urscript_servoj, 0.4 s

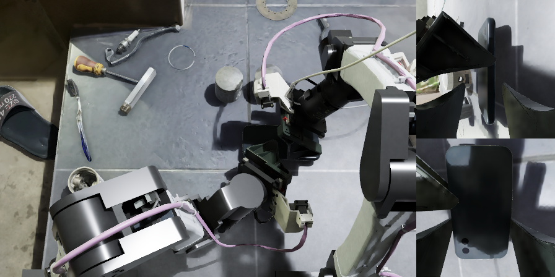R joints 0 114 72 -63 -34 -87, 291 -165 29, -20 56 -80, 96 -5 -27, 79. L joints -64 113 32 59 -12 63, 250 -128 42, 58 -73 -36, -51 2 -86, 52. Camera -2 -6 848, 34 1 -94, 1 -100 0
servoj([-0.0058, 1.9819, 1.2593, -1.0917, -0.5953, -1.5196]) # right
rq_move(24) # right
servoj([-1.1128, 1.9676, 0.5595, 1.0304, -0.2010, 1.0978]) # left
rq_move(101) # left

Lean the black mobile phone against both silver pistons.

rq_move(74) # right
servoj([-1.0895, 1.9956, 0.6001, 1.0252, -0.1794, 1.1129]) # left
rq_move(100) # left
